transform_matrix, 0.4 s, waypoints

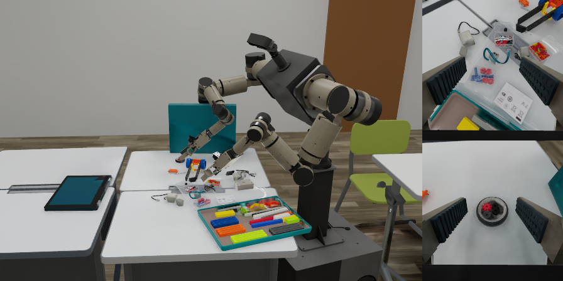R 472 -283 32, 72 -27 -64, -35 -94 0, 63. L 487 186 125, 35 -59 -73, -86 -51 0, 67. Camera 993 1618 833, -32 -88 -34, -94 34 0
right matrix: 0.600 -0.354 0.718 0.472 -0.228 -0.935 -0.271 -0.283 0.767 -0.002 -0.641 0.032; gripper: 0.063
left matrix: 0.373 -0.860 0.347 0.487 -0.626 -0.510 -0.590 0.186 0.684 0.003 -0.729 0.125; gripper: 0.067

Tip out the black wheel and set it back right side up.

right matrix: 0.600 -0.354 0.717 0.477 -0.226 -0.935 -0.272 -0.286 0.767 0.001 -0.642 0.018
left matrix: 0.374 -0.860 0.347 0.487 -0.627 -0.510 -0.589 0.186 0.684 0.002 -0.730 0.125; gripper: 0.066
